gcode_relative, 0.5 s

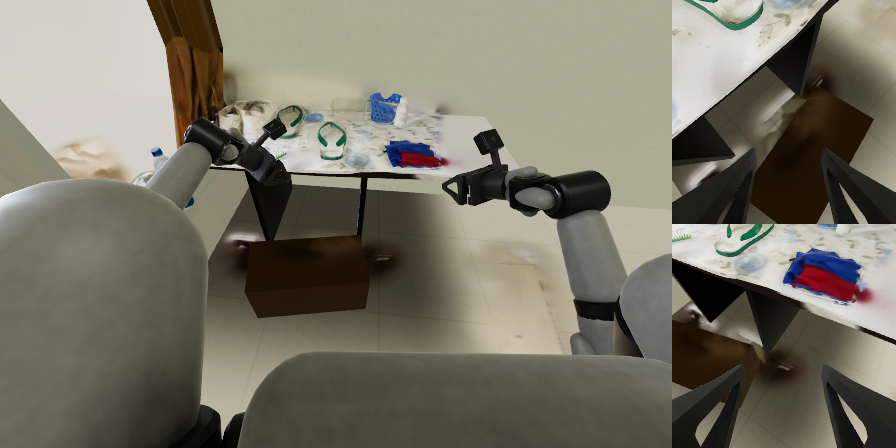R 566 -220 105, 77 36 -53, 42 -91 0, 65. L 640 221 74, 44 -50 -75, -75 -66 -1, 54. Base. Camera 64 61 482, 69 1 -72, 2 -100 0

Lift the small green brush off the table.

T1 G91 G1 X0.0 Y0.0 Z0.0 A0.0 B0.0 C0.0 S65.2
T2 G91 G1 X0.0 Y0.0 Z0.0 A0.0 B0.0 C0.0 S54.8
M100 (base) 24.7 0.8 1.2
